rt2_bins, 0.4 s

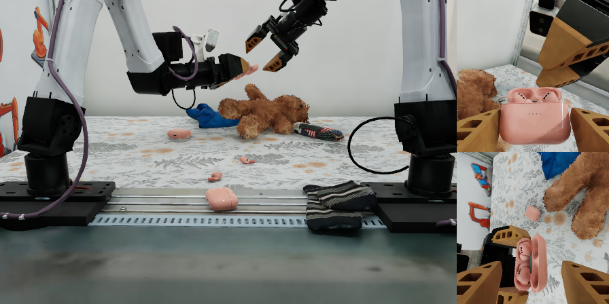R 402 -50 217, 34 68 -65, 9 -71 -70, 52. L 388 -2 186, 44 -90 4, -86 -40 32, 60. Camera -617 -5 263, 96 3 -27, 3 -100 0

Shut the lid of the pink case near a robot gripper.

0 128 129 127 129 128 127 111 128 128 128 128 128 128 117
